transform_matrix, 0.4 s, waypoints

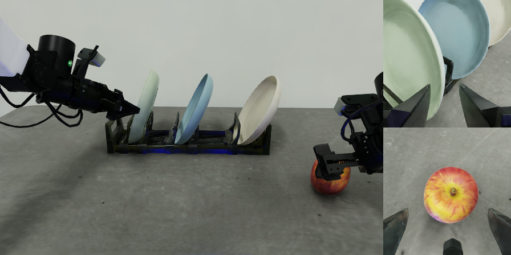R 317 -279 59, 65 18 -73, 27 -96 0, 88. L 447 135 133, 60 -68 -41, -75 -67 1, 31. Camera -227 -31 345, 93 5 -35, 5 -100 0
right matrix: 0.707 0.268 0.655 0.317 0.197 -0.963 0.182 -0.279 0.680 0.000 -0.734 0.059; gripper: 0.088
left matrix: 0.281 -0.745 0.604 0.447 -0.299 -0.667 -0.683 0.135 0.912 0.012 -0.410 0.133; gripper: 0.031

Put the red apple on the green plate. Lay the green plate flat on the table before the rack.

right matrix: 0.689 0.278 0.670 0.346 0.200 -0.961 0.193 -0.273 0.697 0.001 -0.717 0.031
left matrix: 0.281 -0.737 0.614 0.463 -0.294 -0.675 -0.676 0.120 0.914 0.009 -0.406 0.127; gripper: 0.030
